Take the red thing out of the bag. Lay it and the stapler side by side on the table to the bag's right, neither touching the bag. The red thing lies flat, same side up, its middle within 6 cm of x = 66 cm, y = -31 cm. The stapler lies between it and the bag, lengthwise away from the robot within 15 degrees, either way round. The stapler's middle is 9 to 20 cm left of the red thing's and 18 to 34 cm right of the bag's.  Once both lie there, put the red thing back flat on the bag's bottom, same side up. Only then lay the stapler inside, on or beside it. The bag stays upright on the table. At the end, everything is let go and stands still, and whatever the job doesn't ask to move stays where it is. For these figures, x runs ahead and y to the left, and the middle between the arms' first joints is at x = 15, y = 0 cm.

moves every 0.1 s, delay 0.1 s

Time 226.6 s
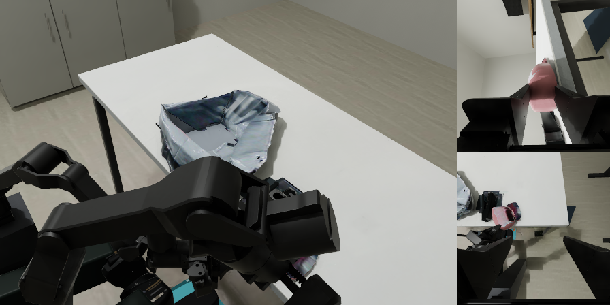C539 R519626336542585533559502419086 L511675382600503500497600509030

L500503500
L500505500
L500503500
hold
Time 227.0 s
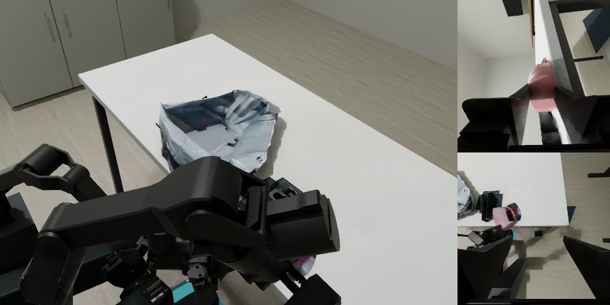C539 R519626336542585533559502419086 L511676382600503500497600509030

hold
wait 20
L500500500500501500536
L500500500500501500536
L500501500500500500534
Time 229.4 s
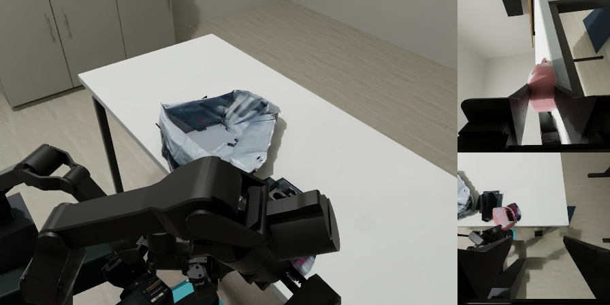C539 R519626336542585533559502419086 L511677382600503500497600509052

L500499499500500500512
hold
hold
hold
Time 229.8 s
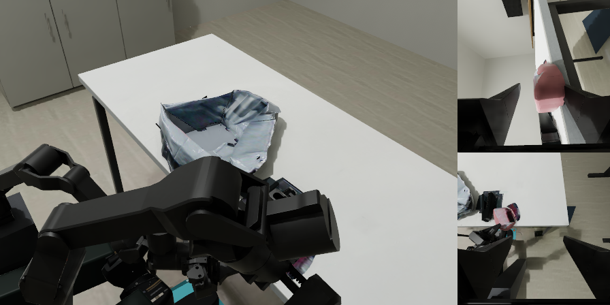C539 R519626336542585533559502419086 L511677382600503499497600509064

hold
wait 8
L495500500500500500514
L491502500500501500514
L490503501499501500506
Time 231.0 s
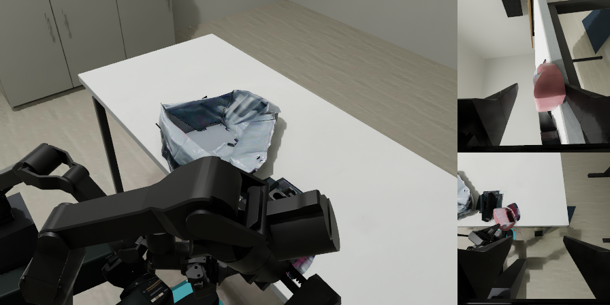C539 R519626336542585533559502419086 L510677382600503499497600509076

L491501500
L492501500
L493501500
L495501501
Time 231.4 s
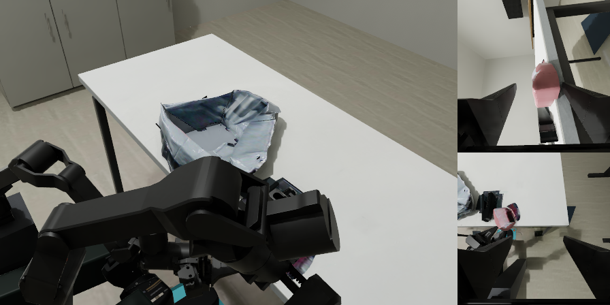C539 R519626336542585533559502419086 L507677382600503498497600509078

L495501501
L495500500499501500500
L495500500
L495501499
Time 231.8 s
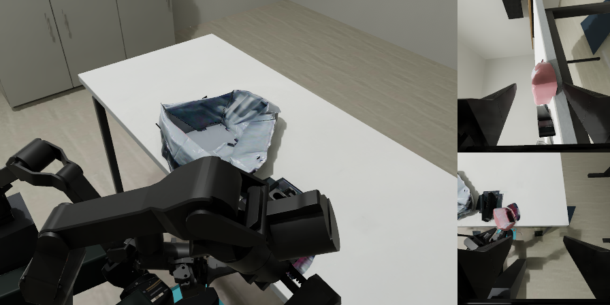C539 R519626336542585533559502419086 L504677382600503498497600508078

L495501500
L496501500
L496500500
L496500500
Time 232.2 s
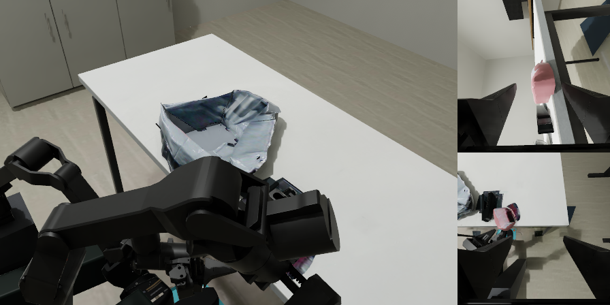C539 R519626336542585533559502419086 L503678382600503497497600508078

L496500501
L496500501
L496501501
L495500500500501500500
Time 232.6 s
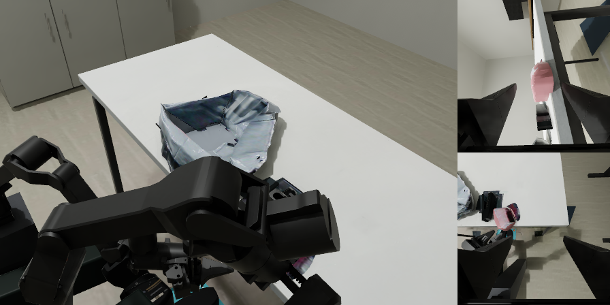C539 R519626336542585533559502419086 L501678382600503497497600508078

L496500500
L498500501
hold
hold
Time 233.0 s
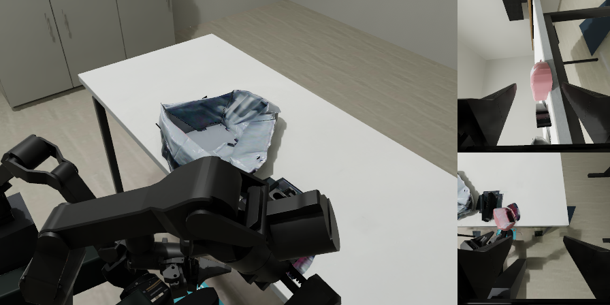C539 R519626336542585533559502419086 L500678382600503497497600508078

hold
L504499500
L509499499
L510500499
L509501500500499500500
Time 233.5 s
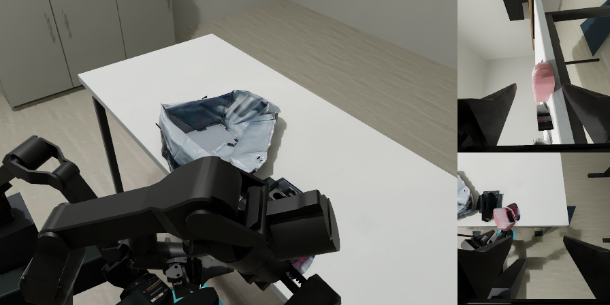C539 R519626336542585533559502419086 L502677382600503497498600508078

L508501500
L508501500
L506501501
L505501500
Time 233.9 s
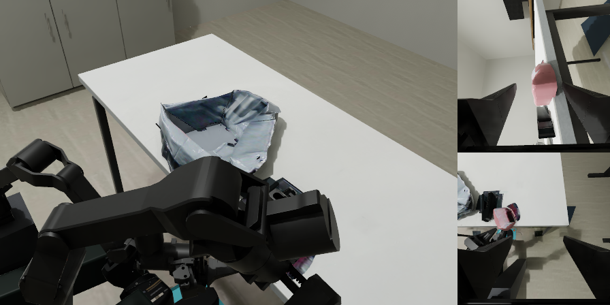C539 R519626336542585533559502419086 L505678382600503498498600508078

L505500500
L505500500
L505501500500499500500
L505501500
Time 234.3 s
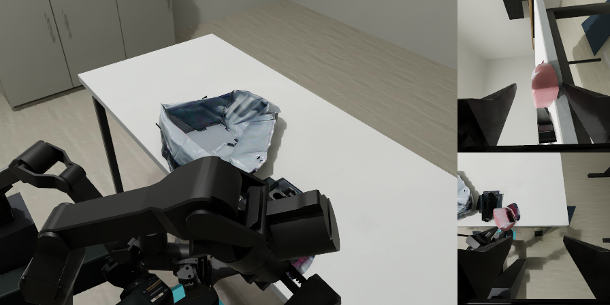C539 R519626336542585533559502419086 L507678382600502498498600508078

L504501500
L504501500
L505501501
L505501501
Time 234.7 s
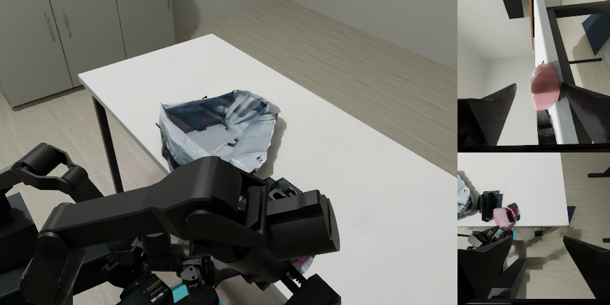C539 R519626336542585533559502419086 L509678382600502498498600508078

L504502501
L504501500
L504500499
L504500500
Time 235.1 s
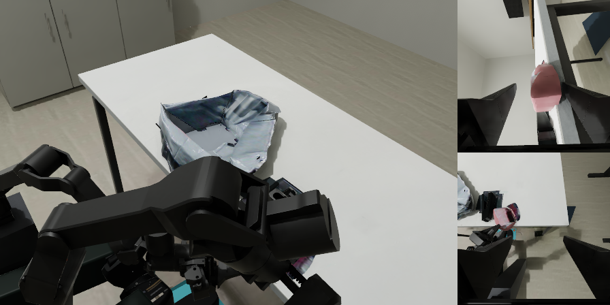C539 R519626336542585533559502419086 L510678382600502499498600508078

L502501500
hold
hold
hold
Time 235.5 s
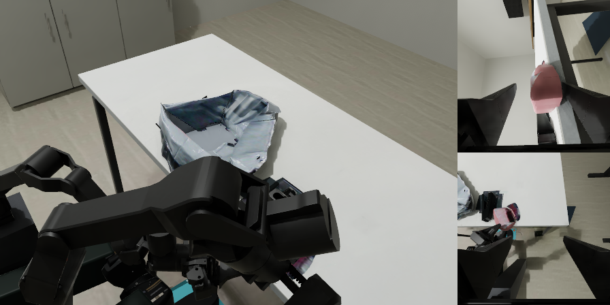C539 R519626336542585533559502419086 L511678382600503499498600508078

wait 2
L500500500500499500460
L500500500500499500460
L500500500499500500460
L500500499500500500460
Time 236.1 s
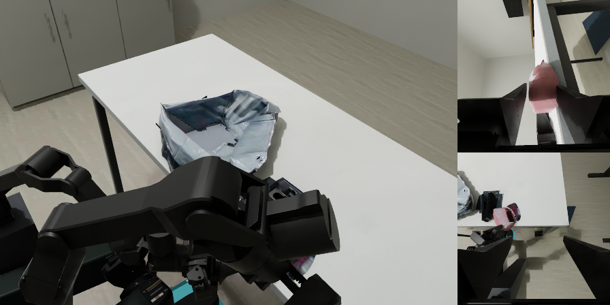C539 R519626336542585533559502419086 L511678382600503499497600508037

L500499501500500500470
L500499500500500500471
L500500500500500500471
L500499500500500500471
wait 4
L497477504
L494455508
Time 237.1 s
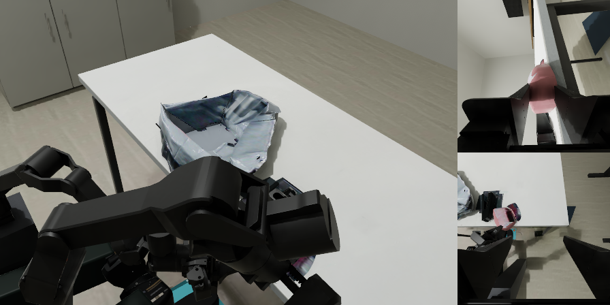C539 R519626336542585533559502419086 L511678382600503499497600508030

L492444514
L491443517
L489455522496498502490
L488462526492496503490
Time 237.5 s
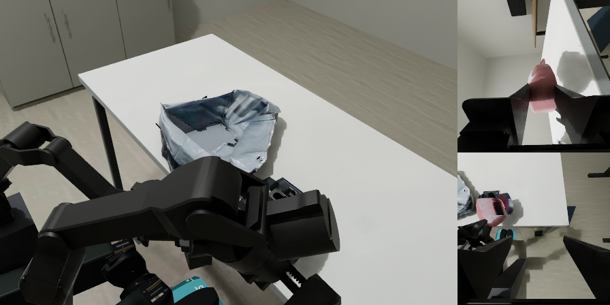C539 R519626336542585533559502419086 L508657387600503499497600507030

L487470531487494505490
L486474535485492506490
L489484528488494505490
L493491518492496503490
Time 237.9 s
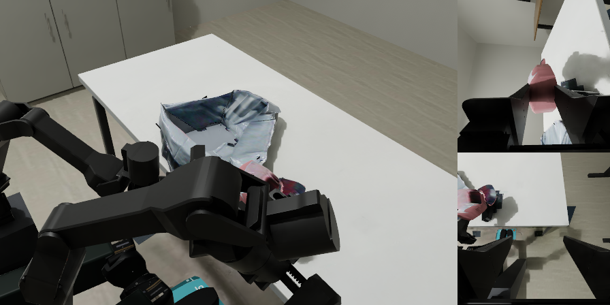C539 R519626336542585533559502419086 L503643401599511509490599486030

L495494513495497502490
L495494512496497502490
L495494513495497502490
L495494513495497502490
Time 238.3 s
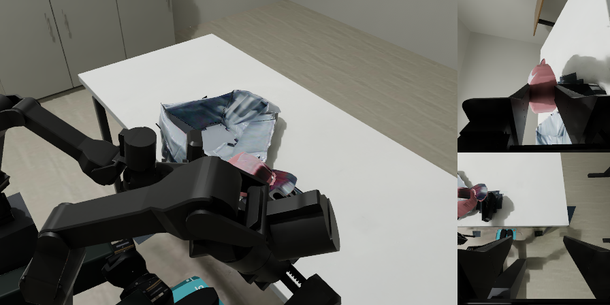C539 R519626336542585533559502419086 L501642405598514511488597481030

L496496511496498502490
L496495510496498501490
L495494511495498501490
L495493513495497502490
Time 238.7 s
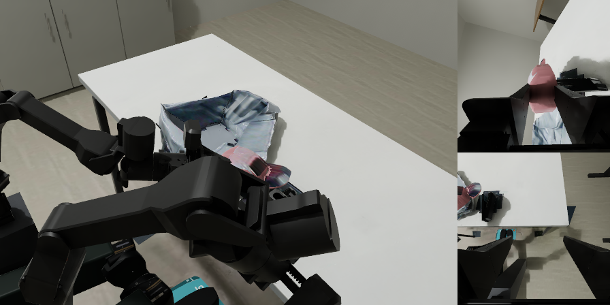C539 R519626336542585533559502419086 L499639410597517514487596474030

L495493513495497502490
L495493513495497502490
L495494512495497502490
L496494510496498501490
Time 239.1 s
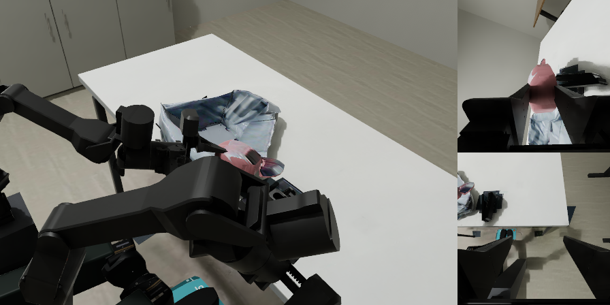C539 R519626336542585533559502419086 L497637415596521517485593467030

L496495510496498501490
L496495511495498502490
L495494513495498502490
L495493514495498502490
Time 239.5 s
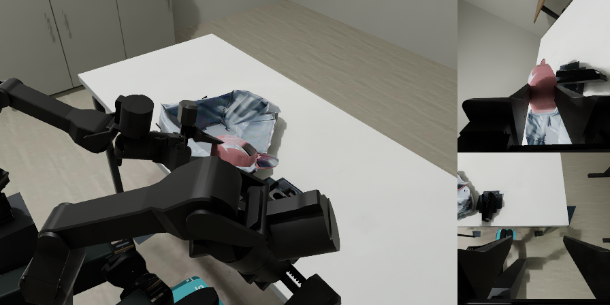C539 R519626336542585533559502419086 L495635420595525519484590460030

L495493513495497502490
L495494512495497502490
L496495510496498501490
L496494510495498501490
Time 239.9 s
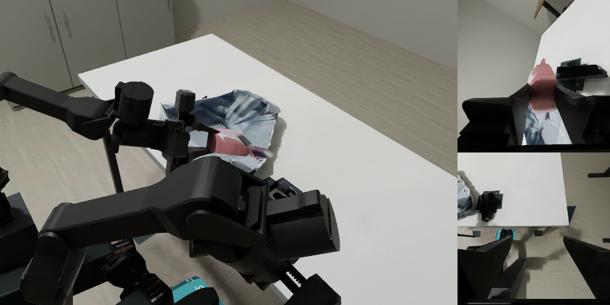C539 R519626336542585533559502419086 L493633424594528521483588455030

L496495512495498501490
L495494513495498502490
L496495513495497502490
L495495513495497502490
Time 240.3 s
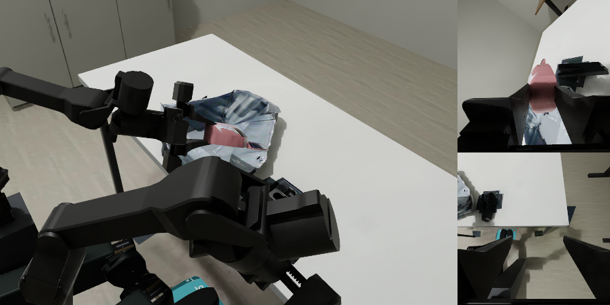C539 R519626336542585533559502419086 L491631429592532522483584448030

L495494514494497501490
L497495510496498501490
L497496510496497501490
L496496512496496500490
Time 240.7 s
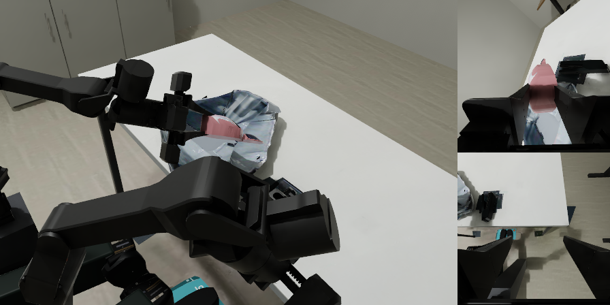C539 R519626336542585533559502419086 L490629434590536523484580442030

L495496514495496500490
L495496515495496500490
L495495514496495500490
L496496511497496500490
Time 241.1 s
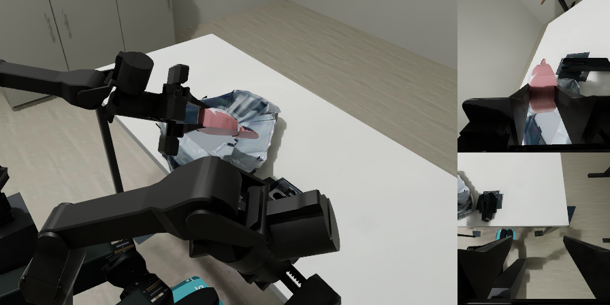C539 R519626336542585533559502419086 L488628439589538527487576436030

L497496511496495499490
L497497513496494498490
L496497515496493498490
L495498515496494498490
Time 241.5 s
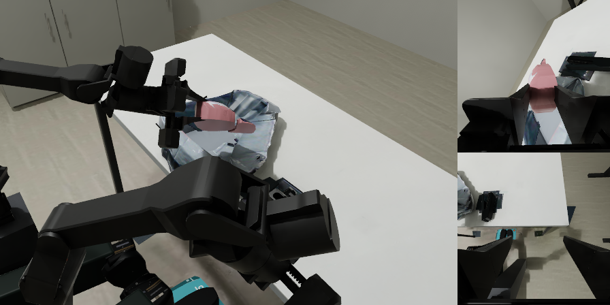C539 R519626336542585533559502419086 L486627444587538531493573432030

L496497515496494498490
L496497514496494498490
L496498514496494498490
L496499515495494498490
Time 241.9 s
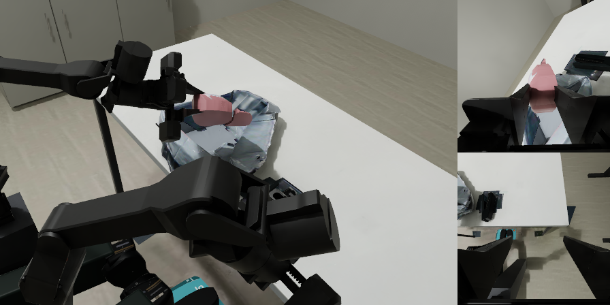C539 R519626336542585533559502419086 L485626450585537537502569427030

L496499515495494498490
L496498515496494498490
L497497511497495499490
L497499511497496499490
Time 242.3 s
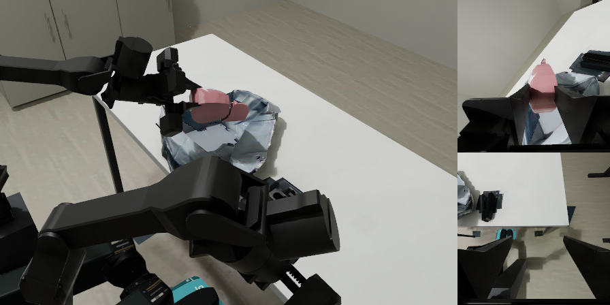C539 R519626336542585533559502419086 L483625456582538543510564424030

L497498512496496498490
L496499514495495498490
L496499514495495498490
L496498514496495498490
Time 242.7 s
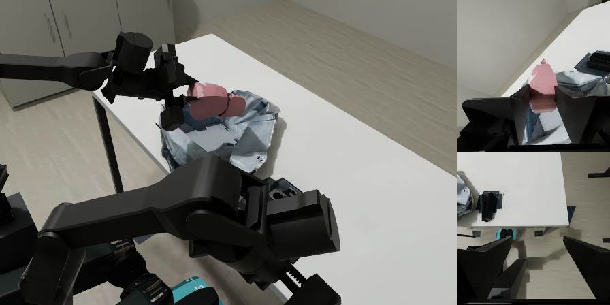C539 R519626336542585533559502419086 L482625461581538545515560422030

L497498513496496499490
L497498512496496499490
L497499513496495498490
L496500515495494498490
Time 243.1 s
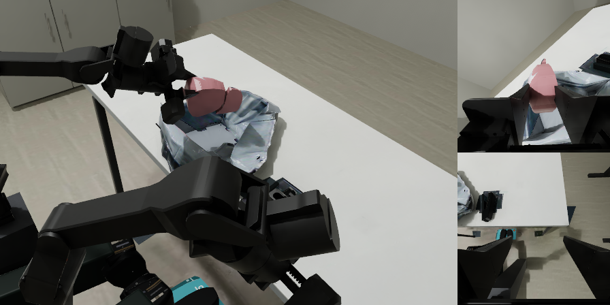C539 R519626336542585533559502419086 L480624466578539548521555420030

L496500515495494498490
L496500515495494498490
L497500511497496499490
L497502510496496499490
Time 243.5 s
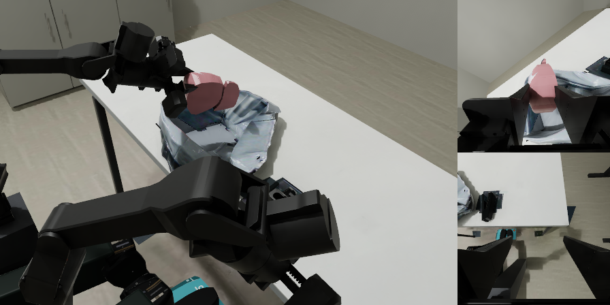C539 R519626336542585533559502419086 L479624471575541552530549418030

L497505512495495499490
L497506514495495499490
L496506514495495498490
L497505511495495498490
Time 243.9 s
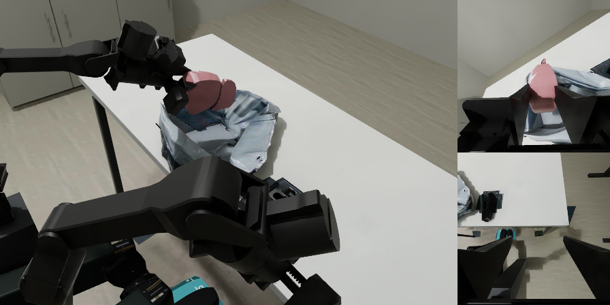C539 R519626336542585533559502419086 L477626476572543554535544418030

L497509508497497499490
L498511505
L498515505501499501490
L498514504
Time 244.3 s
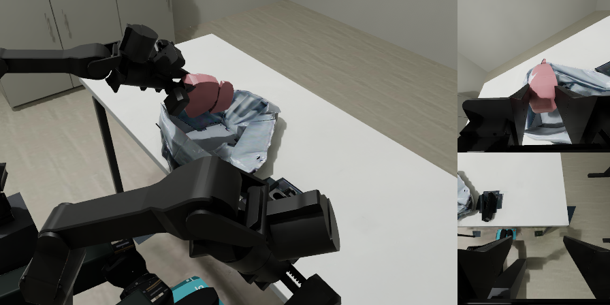C539 R519626336542585533559502419086 L476631479571544555539541418030

L498513505
L498514505501499500490
L497513505
L498511504
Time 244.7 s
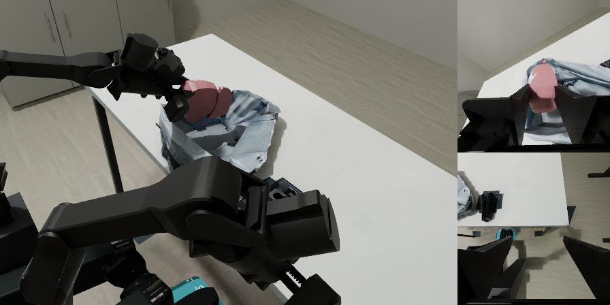C539 R519626336542585533559502419086 L475637481570544557540542419030

L499511503
L499512502
L498513502
L498511502500499500490
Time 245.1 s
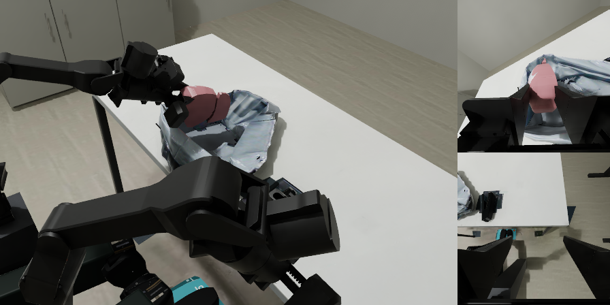C539 R519626336542585533559502419086 L474641482570544557540542419030

L499509502
L499508502
L500508501
L500507501
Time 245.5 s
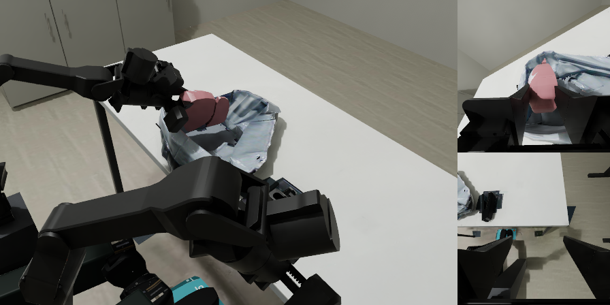C539 R519626336542585533559502419086 L473645483569544558541542419030

L499507501
L499507501
L500505501
L500503500
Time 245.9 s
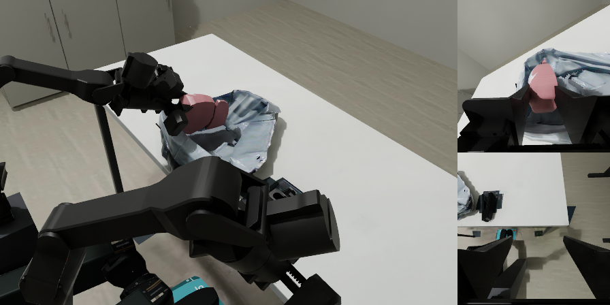C539 R519626336542585533559502419086 L473647483569544558541542419029

L500504501
L500504501
L500504501
L500504500
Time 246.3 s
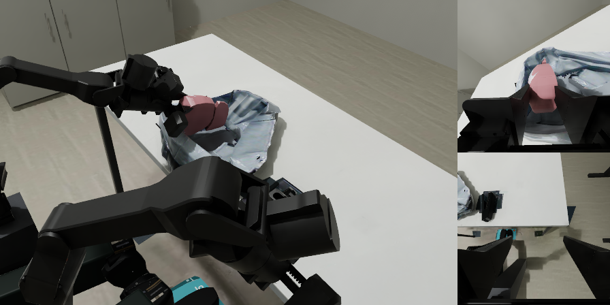C539 R519626336542585533559502419086 L473648483569543558541542419029

L499504501
L499504501
L500505501501499500490
L500504501
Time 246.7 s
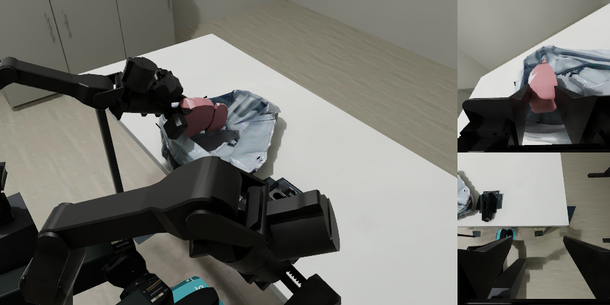C539 R519626336542585533559502419086 L472650484569543558541542419029

L500505501
L499504501
L500503501
hold
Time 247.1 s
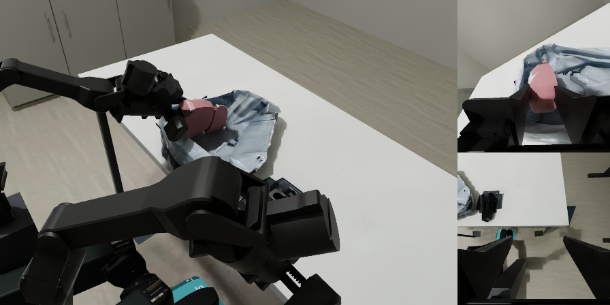C539 R519626336542585533559502419086 L472652484569543559542542420029

hold
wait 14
L499500500500500500534
L500501499500500500534
L499501500500500500532
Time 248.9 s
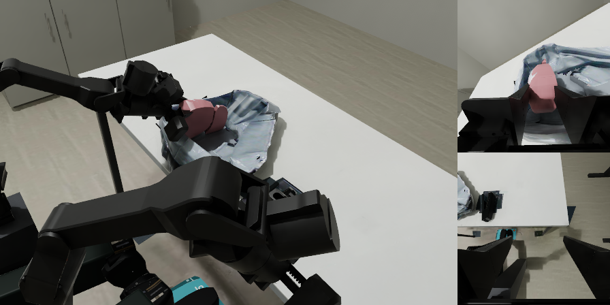C539 R519626336542585533559502419086 L472652484569543559542542420041

L500500500500500500510
hold
hold
hold
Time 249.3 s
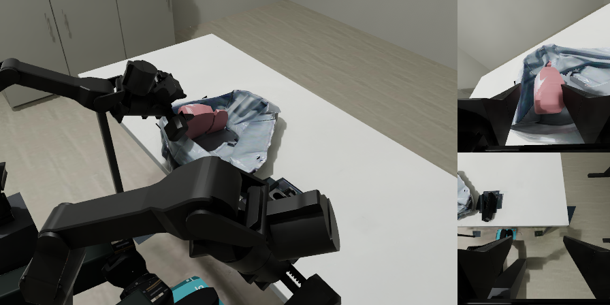C539 R519626336542585533559502419086 L472651484569543559542542420061

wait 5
L500502501494497504500
L501504501488495508500
L501503503485492510500
L501503503486491510500
L505505501488493510500
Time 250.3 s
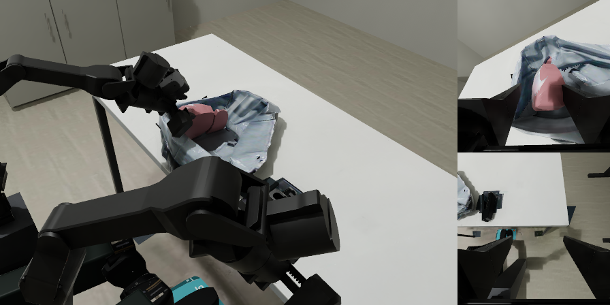C539 R519626336542585533559502419086 L473653484557561556545534417061

L508508501490494511500
L510508499492496510500
L510508498494497509500
L509507498496498507500
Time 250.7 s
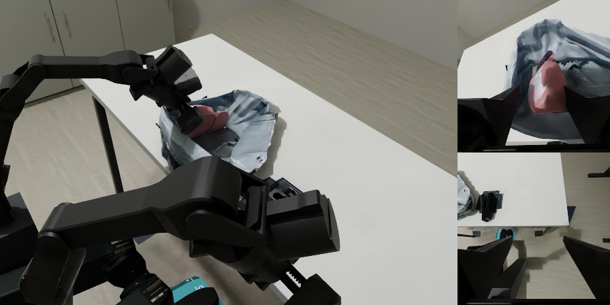C539 R519626336542585533559502419086 L476655484545573552546531417061

L510507498497499505500
L511509497497500505500
L509508498498500504500
L509508498500501502500
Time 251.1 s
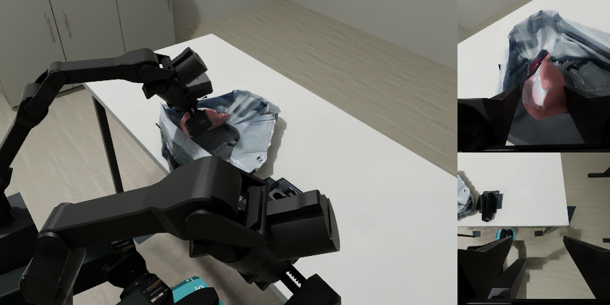C539 R519626336542585533559502419086 L480659483538578549545531416061

L510507498501502501500
L510507498501503500500
L508507500500501499513
L507508500500500499513
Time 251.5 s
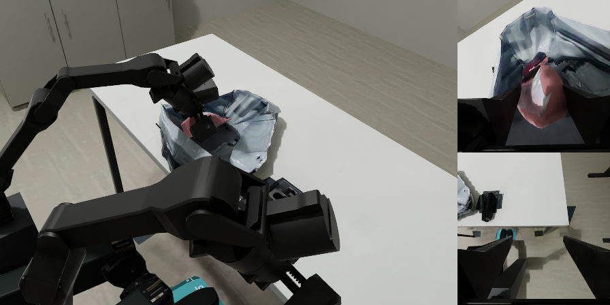C539 R519626336542585533559502419086 L483662482539578548542532415065

L506508500500500499505
L506507501
L503504501
L502504501499499499513
